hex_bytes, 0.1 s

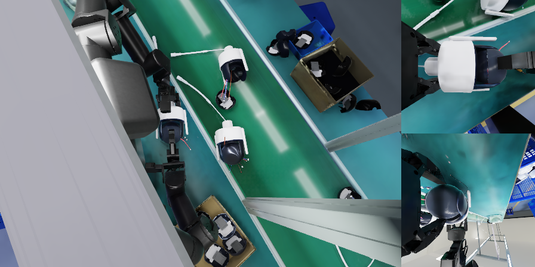R -141 1132 280, -10 39 91, 3 -92 40, 103. L -156 1157 420, 2 98 -20, -100 0 -8, 61. Camera 1206, 0 97 24, 100 0 0

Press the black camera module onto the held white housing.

8058326FC800800800000800800800800800800CD5
